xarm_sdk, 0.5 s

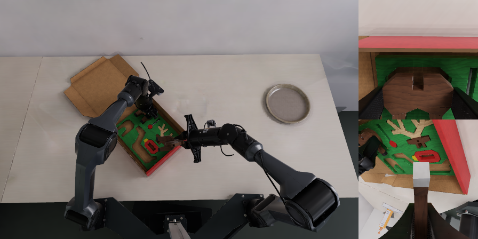R 240 -14 171, 15 70 -70, -91 -18 -38, 10. L 418 126 36, -1 0 -100, -75 -66 1, 70. Camera 7 -11 956, 37 -1 -93, -2 -100 0
right.set_servo_cartesian([240.1, -14.2, 170.6, -151.5, 37.6, -60.7])
right.set_gripper_position(83)
left.set_servo_cartesian([417.7, 126.0, 35.7, 179.7, 0.6, -48.9])
left.set_gripper_position(593)

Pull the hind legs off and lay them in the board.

right.set_servo_cartesian([242.6, -12.7, 164.8, -156.0, 38.9, -66.6])
right.set_gripper_position(0)
left.set_gripper_position(248)
